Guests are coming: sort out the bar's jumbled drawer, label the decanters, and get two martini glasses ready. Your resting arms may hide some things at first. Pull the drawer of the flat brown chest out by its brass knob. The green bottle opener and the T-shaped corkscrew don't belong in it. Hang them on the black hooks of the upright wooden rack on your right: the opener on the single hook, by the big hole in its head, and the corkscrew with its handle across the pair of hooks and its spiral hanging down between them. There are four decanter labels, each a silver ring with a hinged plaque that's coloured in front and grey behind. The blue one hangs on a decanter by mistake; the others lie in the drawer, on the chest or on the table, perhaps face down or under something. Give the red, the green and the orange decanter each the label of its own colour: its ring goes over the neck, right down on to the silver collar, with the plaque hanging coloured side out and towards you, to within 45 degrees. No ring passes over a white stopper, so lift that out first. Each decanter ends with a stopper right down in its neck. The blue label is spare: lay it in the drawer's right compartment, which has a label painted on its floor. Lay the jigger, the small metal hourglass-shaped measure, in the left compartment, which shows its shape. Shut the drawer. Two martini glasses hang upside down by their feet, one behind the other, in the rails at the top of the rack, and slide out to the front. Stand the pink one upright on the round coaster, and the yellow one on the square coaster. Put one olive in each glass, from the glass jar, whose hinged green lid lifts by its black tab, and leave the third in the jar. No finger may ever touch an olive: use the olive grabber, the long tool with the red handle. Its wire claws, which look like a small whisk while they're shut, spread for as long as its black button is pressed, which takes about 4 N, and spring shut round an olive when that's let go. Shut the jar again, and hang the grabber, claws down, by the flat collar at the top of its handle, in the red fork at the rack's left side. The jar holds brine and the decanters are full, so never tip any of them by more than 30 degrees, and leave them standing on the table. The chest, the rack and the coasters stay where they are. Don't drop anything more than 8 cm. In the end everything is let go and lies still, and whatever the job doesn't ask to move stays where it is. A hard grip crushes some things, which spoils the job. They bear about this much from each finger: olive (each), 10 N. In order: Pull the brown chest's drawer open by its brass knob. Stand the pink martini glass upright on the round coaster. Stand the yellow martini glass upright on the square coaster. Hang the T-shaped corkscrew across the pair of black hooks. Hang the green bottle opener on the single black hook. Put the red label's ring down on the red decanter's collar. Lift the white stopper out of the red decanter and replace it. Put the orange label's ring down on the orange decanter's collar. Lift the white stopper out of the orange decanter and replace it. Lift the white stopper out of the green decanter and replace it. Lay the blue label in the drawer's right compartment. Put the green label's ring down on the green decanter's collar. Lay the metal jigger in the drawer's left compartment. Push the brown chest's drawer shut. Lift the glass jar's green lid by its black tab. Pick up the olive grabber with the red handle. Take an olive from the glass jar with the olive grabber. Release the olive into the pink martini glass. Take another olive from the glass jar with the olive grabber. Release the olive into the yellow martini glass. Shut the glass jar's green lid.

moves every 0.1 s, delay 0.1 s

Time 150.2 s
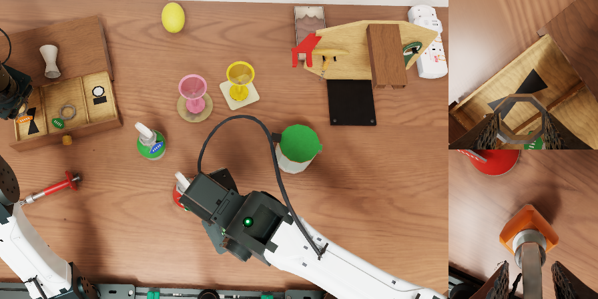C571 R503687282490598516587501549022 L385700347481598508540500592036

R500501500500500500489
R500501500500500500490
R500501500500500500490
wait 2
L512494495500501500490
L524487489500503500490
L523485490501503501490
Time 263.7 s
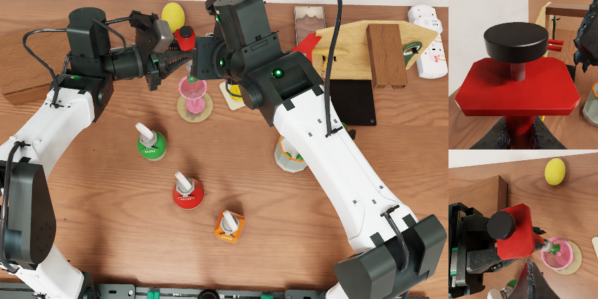C571 R489647351451565558587541527000 L487660357591523534534502406016

R494467498509498504500 L498504497
R497471497507499503500 L499502498
R499476499505500503500
R500484500504500502500
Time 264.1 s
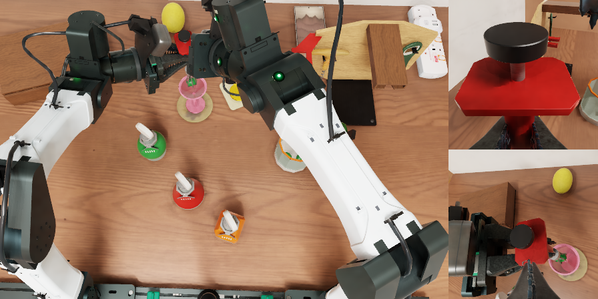C571 R487642351448561561586541531000 L486662356592522532533501406016

R501492501
R500498501
hold
hold
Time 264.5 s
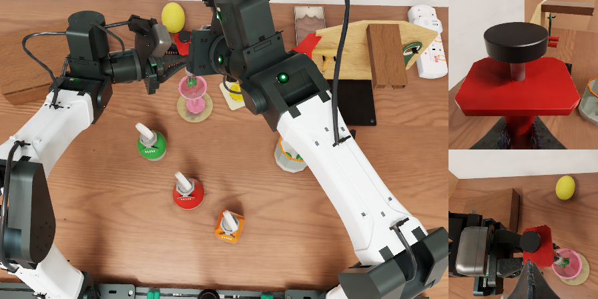C571 R487639351448558562585542533000 L486662356592522532533501405016

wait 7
R497506505 L501502501
R494510509 L501504501
R491518514 L501508501
R488527517497501499500 L501511501
R490530513496501498500 L501509501
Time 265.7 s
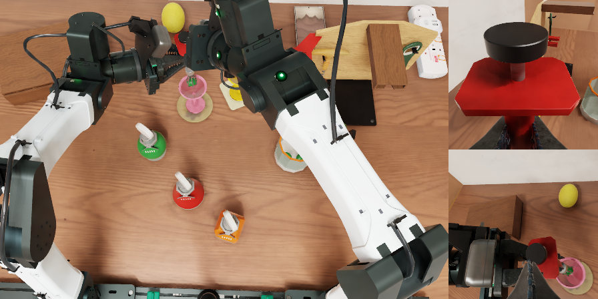C571 R486638354447555564584542534000 L486663356592522532533502405016

R493529509496501498500 L502507500
R496526507497501499500 L502504500
R497528506496501499500 L502503500
R499536503494501497500 L502502501
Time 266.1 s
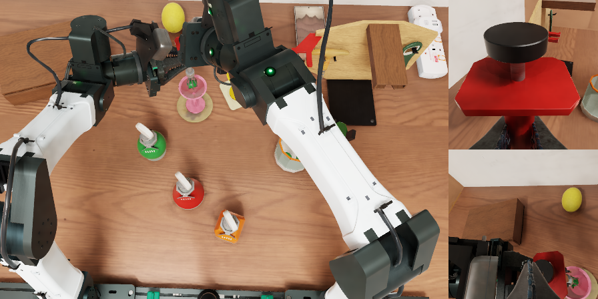C571 R483640356446554565584542535000 L486664356592522532533502405016

R500542501493501496500 L502502501
R501543501492501496500 L502502501
R501541500493502496500 L502501500
R501537500493501497500
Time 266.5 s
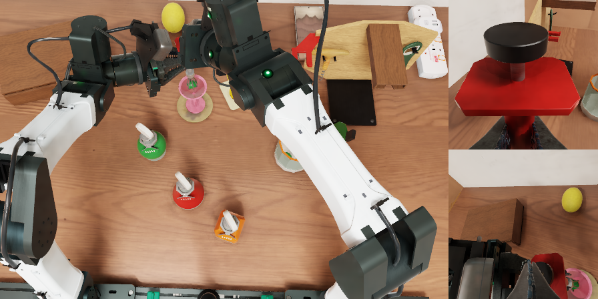C571 R483642357445553565583542536000 L486665356592522532533502405016

R501537500493501497500
R502535500493502497500
R502534499493501497500
R502532499493502497500
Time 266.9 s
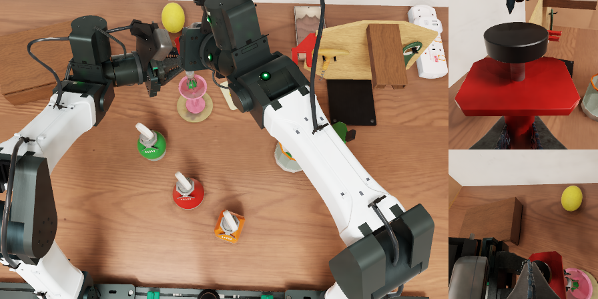C571 R483644358445553565583542535000 L486665356592522533533502406016

R502530499494502497500
R502529499494502497500
R502529499493501497500
R502527499494501497500
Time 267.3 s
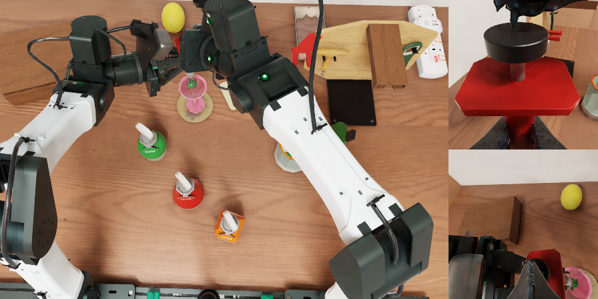C571 R483646357446554565584542535000 L486665357592522533533502406016

R502524500495501497500
R502519500496501498500
R501516500496501498500
R501514500496501498500 L500497500
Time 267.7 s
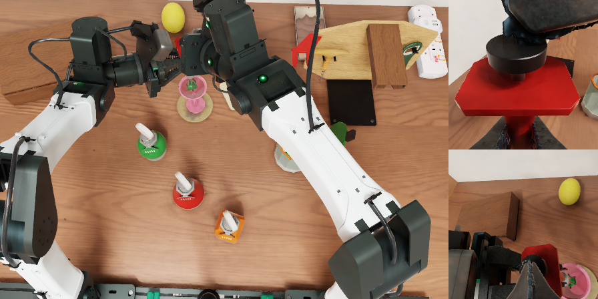C571 R483649357446555564584542534000 L486666357592523533534501406016

R501512500497501498500 L500495500
R501509500 L501495500
R502506499 L501495499
R501504499 L501495499
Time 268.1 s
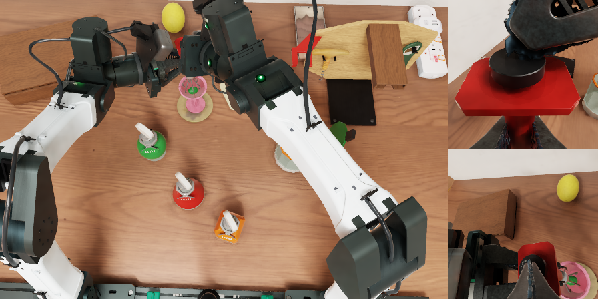C571 R483651358447557563584542533000 L486666357591523533534500406016

R501504499 L501495500
R501503500 L501495499
R501503500 L501495500
R501503500 L501495500
R501503500 L501495500
R501503500 L500495500
R501503500 L500495500
R501503500 L501496500
R501502500 L501496499
R501502500 L501496500
R501502500 L500496500
R501502500 L501496500
R501494500 L501493500
R501487500 L501489500
R500474500 L500484501
R499463502 L499478503503499500490
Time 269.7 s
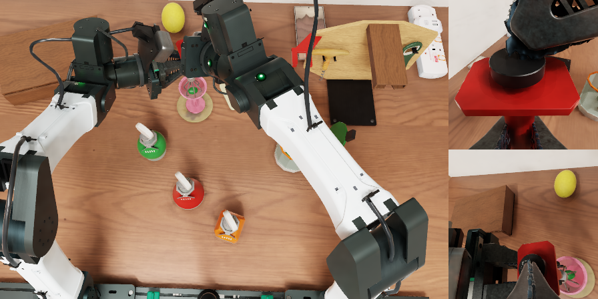C571 R484651356449560561586541531000 L487667355592523531532498405016

R503451499504500503500 L499472504504498500490
R508442494506499505500 L499468503504498501490
R506445495507499506500 L498472502504497501490
R511438491510501507500 L506472496505500501490
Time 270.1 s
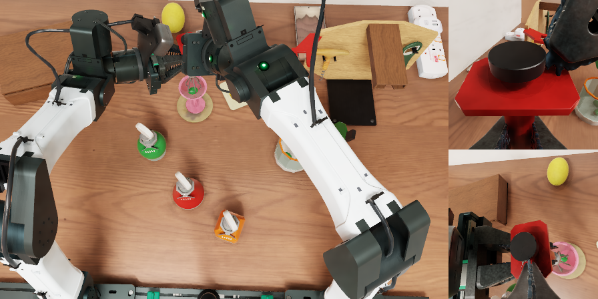C571 R486648354452567557588539527000 L487662356593523530531498405016

R520435485510504507500 L514475490504502501490
R524435482509506507500 L515476490504502501490
R530433482511509508500 L526481483503505501490
R534438481511512507500 L533489478501507501490
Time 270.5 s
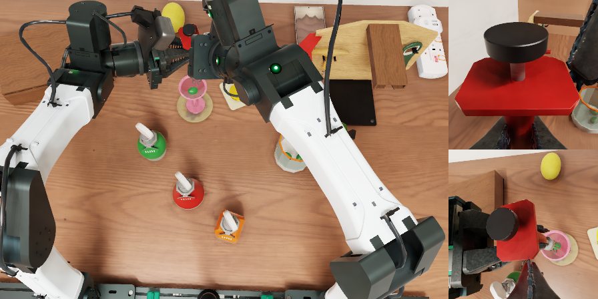C571 R490644348456570557589538523000 L490654354594521528528502404016

R537442479510514507500 L537498477499508502490
R539446479510515507500 L538501476498508502490
R540449479510516507500 L538500476499508502490
R539451479509516506500 L536500477499507502490
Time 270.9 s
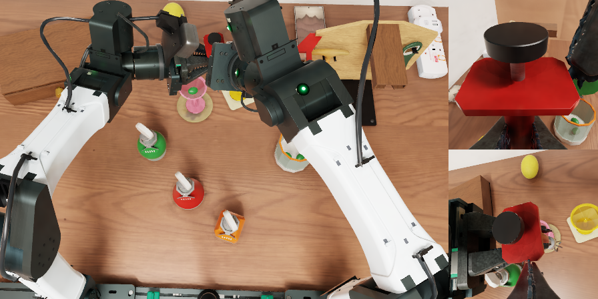C571 R499640342463571560592537512000 L500651347596520518518502402016

R539454479509516506500 L535501477499507502490
R539456479509516506500 L536503477499507502490
R539459479509516506500 L535505478499507502490
R538460479509516506500 L536508479499507503490
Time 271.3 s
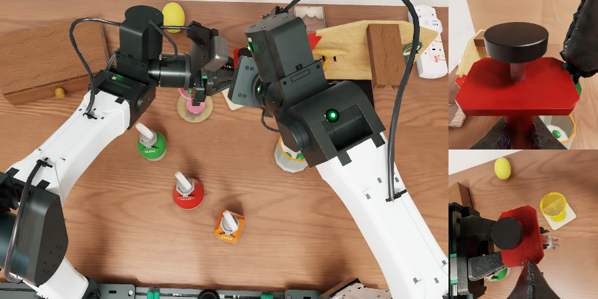C571 R512638333477574563594534495000 L514650338598520505505503400016

R539463479509516506500 L537511480498507503490
R539467481509516506500 L538515481498507503490
R540472482509517505500 L539520482498507504490
R540475482508518504500 L539524482497508504490
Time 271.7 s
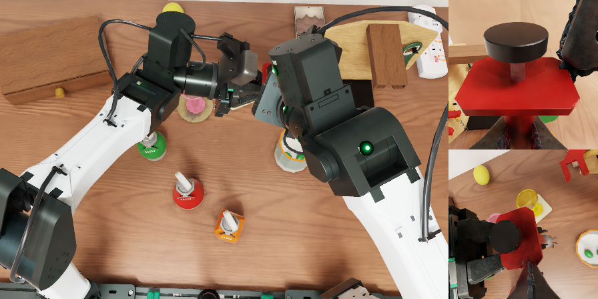C571 R523636324487575564593533481000 L525648329598519495494504400016

R538476482508517504500 L538524482497507504490
R527474489509512505500 L526523489498504504490
R521478493510510506500 L520527493498502504490
R517483494510508505500 L517530496498501504490
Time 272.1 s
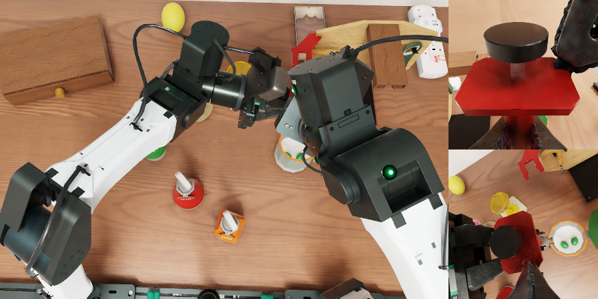C571 R533637318498577564590530467000 L535649322597519485484504401016

R517486493510507505500 L518533496498502504490
R512481497511505505500 L514529497498501504490
R507480500511504506500 L509529500498500503490
R503479502512502506500 L506529502499499503490
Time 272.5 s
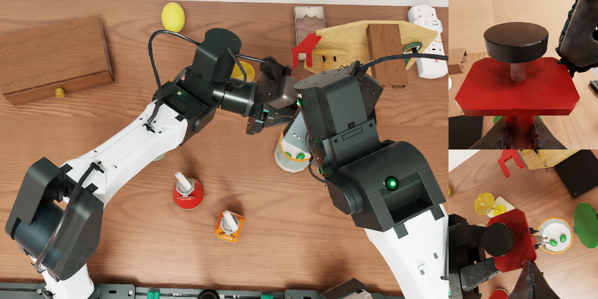C571 R537641316503578563588528461000 L538653320596519482481503402016

R502482502511502506500 L505531501498499504490
R502483502510501506500 L504534500496498505490
R501483502510501506500 L503535499497498505490
R500483502510500506500 L502536498496498505490
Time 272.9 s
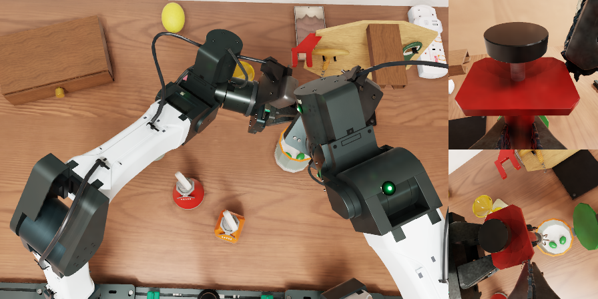C571 R537643316504577564587529461000 L539654322597518482481506402016

R500484502510500506500 L502537497496499505490
R500481502509500506500 L502535497496499505490
R500478502509500506500 L502532497495499505490
R499474504510500506500 L502532496495499506490
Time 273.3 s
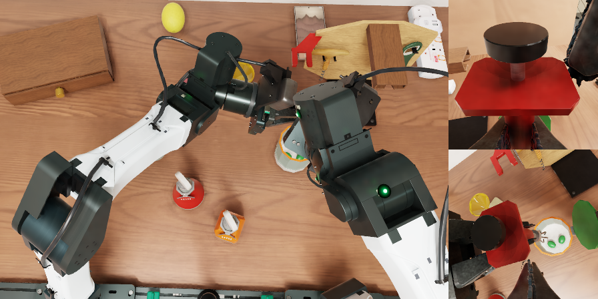C571 R538646315504577563587528460000 L539656322597518483481507402016

R499474504510500506500 L502533496494499506490
R499474504510500506500 L502532496495499506490
R499474504510500506500 L502533496494499506490
R500475503510500506500 L502531496495499506490
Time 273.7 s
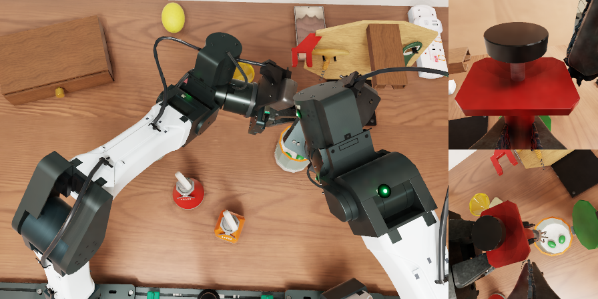C571 R538645316503577564587529461000 L539657322597518483481506402016

R500479501507500505500 L502524498496499505490
R498486500505499503500 L499511503499498502490
R496491501503499502500 L498502505501497501490
R497494500 L498500505
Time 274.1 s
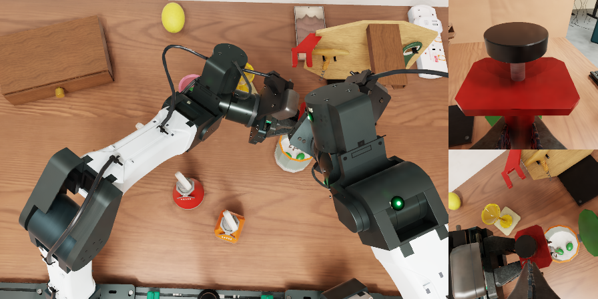C571 R538641316502572569586535462000 L540664319596522480480500402016

R497496500 L499498505
R498497500 L499497503
L499497502
L499497502
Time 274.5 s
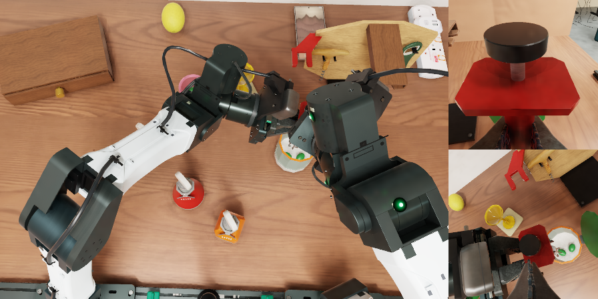C571 R538640316501571570585536462000 L540664320596523482482501402016

L499497501
L499497501
L499497500
L500497500
L500497499
L500497499
L500497500
L500497500
R500509505 L500504499
R500517511 L501511499501501499490
R500531513498499499500 L501520499
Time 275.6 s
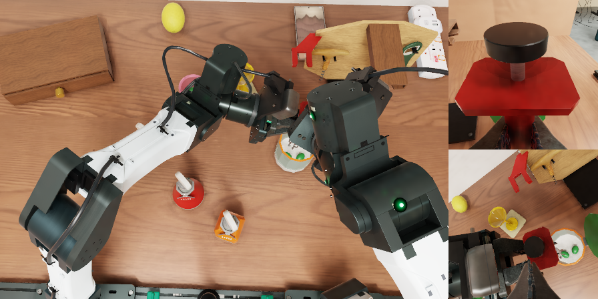C571 R537638318500569572585538464000 L540664320596522483482502402016

R502547512494498497500 L501530498
R503551507494498497500 L501537498497501501490
R502551502494498497500 L500540499495501502490
R502539497494498496500 L500533498495501503490
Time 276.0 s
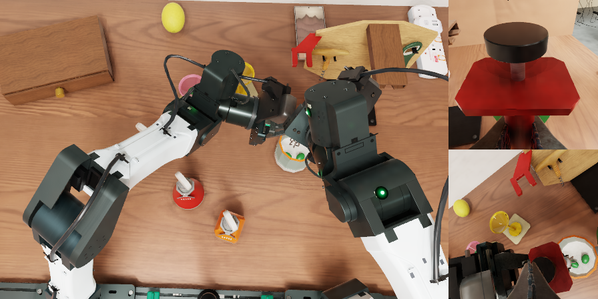C571 R537647323498568573584540464000 L540668321596520483482506402016

R503533495495499497500 L500527498495501502490
R504530496497499497500 L500521498497501501490
R504532496496499497500 L500523498496501501490
R504531496495499497500 L499523498496501502490
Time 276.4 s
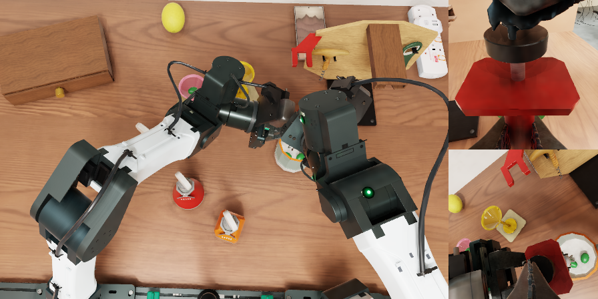C571 R537654323498569573585540464000 L541672321596520483482506402016

R504528496496499497500 L499520497496501502490
R504527495496499497500 L499516497496501502490
R504527495495499497500 L500514498497501501490
R504527495495499497500 L500513498497501501490
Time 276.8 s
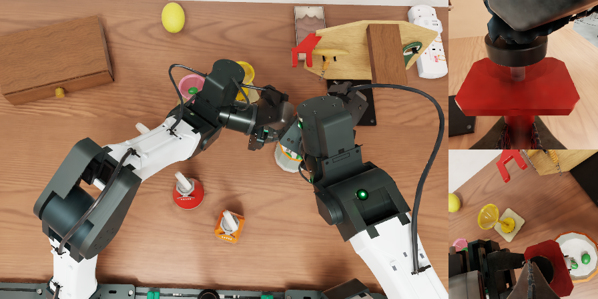C571 R537657323498568573584540465000 L540675321596521483482504402016

R504528495495499496500 L500513498497501501490
R504528494495499496500 L500511498497501501490
R504527494494499496500 L500509498
R504524494494499496500 L500507498
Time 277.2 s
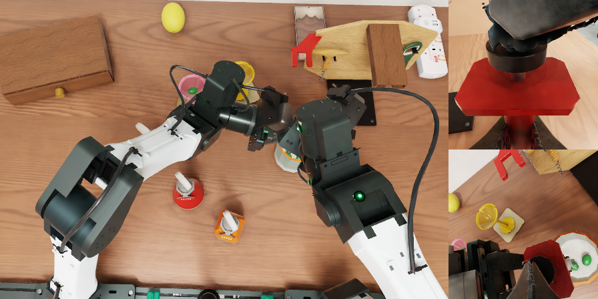C571 R537659323498568574584541465000 L540677321596522483482503402016

R504522494494499496500 L500504498
R504522494494499496500 L500502498
R504522494494499496500 L500501498
R504522494494499496500
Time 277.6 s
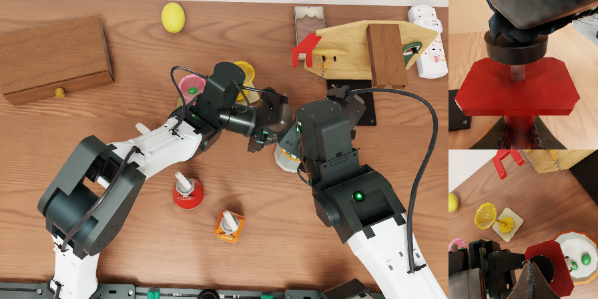C571 R537660323498568573585540465000 L540678320596522482481502402016

R503517496495499497500
R503513497496500498500 L500497500
R502510498497500499500 L501494500
R502509498 L501494500
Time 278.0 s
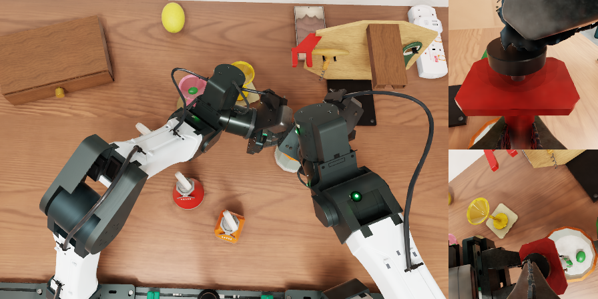C571 R537663322498570572586538465000 L540680320596522481481500402016

R501506499 L500494501
R501505499 L500494501
R501505499 L501494500
R501505499 L501494501
R501504499 L500494501
R501503499 L500494501
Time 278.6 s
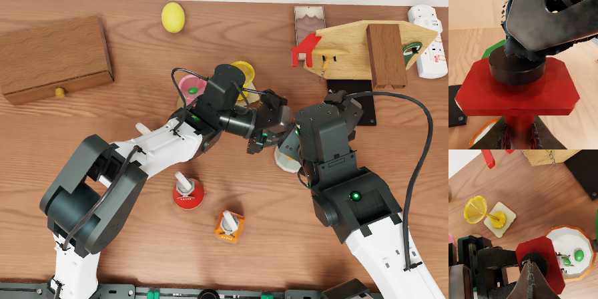C571 R537664322498570571586538465000 L540680320596523482481500402016

R500502499 L500494501
L500495500
R500504499 L501497500
R500506500 L500500501
R500510499 L500504501
R500513499 L500508501
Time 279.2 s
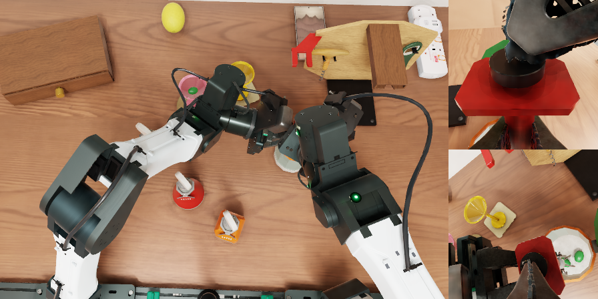C571 R537664322498570572585538465000 L540680320596523482481500402016

R500515499 L501511500
R500515498 L500511499
R500512498 L500509499
R500512498 L500509499
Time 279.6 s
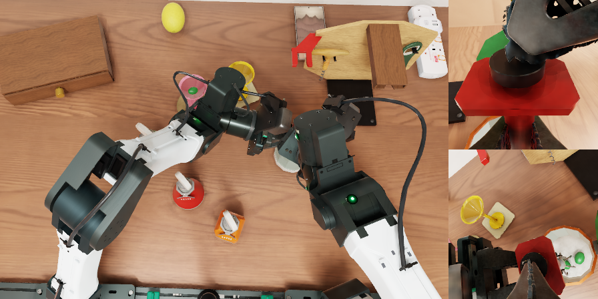C571 R538667322498569572585539465000 L540683320596523482481500402016

R500512498 L500509499
R500513498 L500509499
R500510498 L499506499
R499507498 L499503499
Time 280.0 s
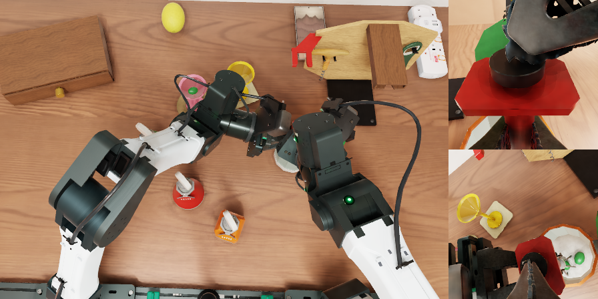C571 R538670322498569572585539465000 L540685320596522482481500402016

R499507498 L499503499
R499507498 L499503499
R499507498 L499503499
R499507498 L500503498
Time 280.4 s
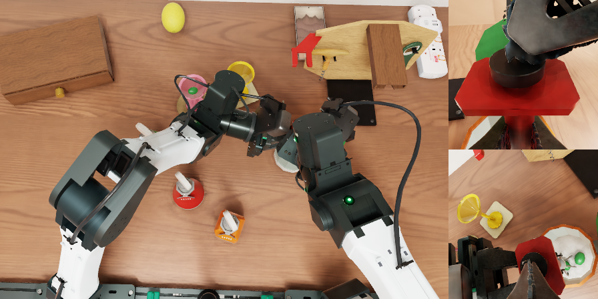C571 R538670322498569572585539465000 L540685320596522482481500402016

R499507498 L500503498
R500507498 L499503498
R500507498 L499503499
R500507498 L499503498
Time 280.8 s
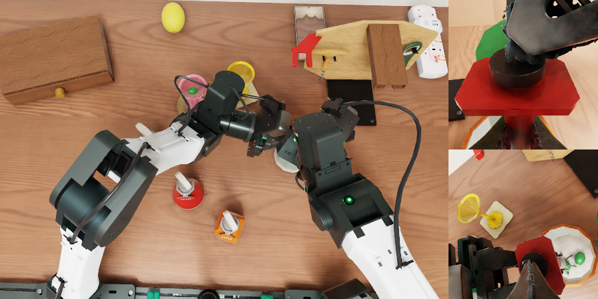C571 R538670322498569572585539465000 L540685321596522482482501402016

R500507498 L500503498
R500507498 L500503498
R500507498 L499503499
R500498498 L499503499
R500490497 L500503499
R499478492 L500502498
R498468488 L500503500
R497466487 L500503502
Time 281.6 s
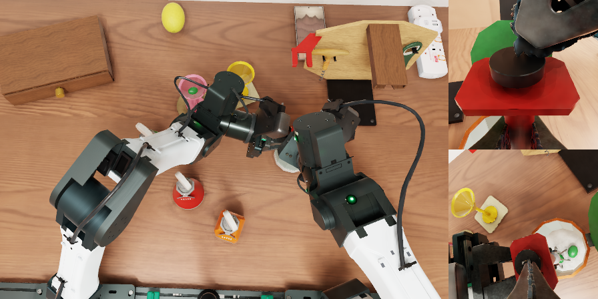C571 R538670320499572569586536464000 L540685320596521480479502402016

R496464489507501502500 L500503503499497501490
R495451501512501504500 L501497505498497502490
R497444509513502505500 L502491506498497502490
R501437516513502505500 L506479509499497502490
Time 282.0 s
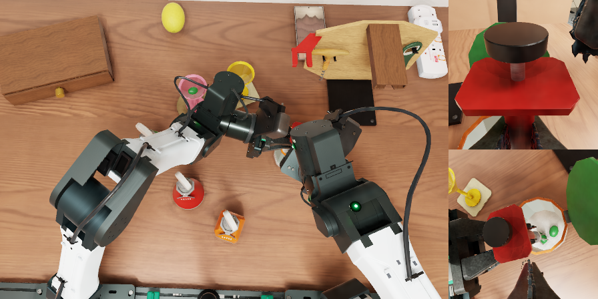C571 R539670313502579561588529461000 L540685319596521479479501402016

R505433518513501505500 L511465513502497500490
R505428519512501504500 L513449515504497499490
R503424517511499504500 L513436515506497498490
R498417514511498504500 L509425511507497497490
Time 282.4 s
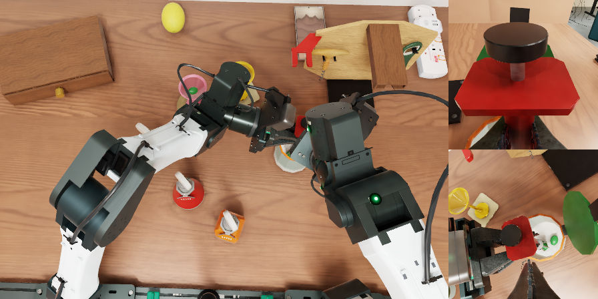C571 R542658316503578563586530459000 L542681321595524478479494402016

R496412511512497504500 L506417507508497496490
R494429510512497504500 L504435505507497496490
R489439516513494505500 L496446513507493496490
R484448520512490505500 L487456521504488498490
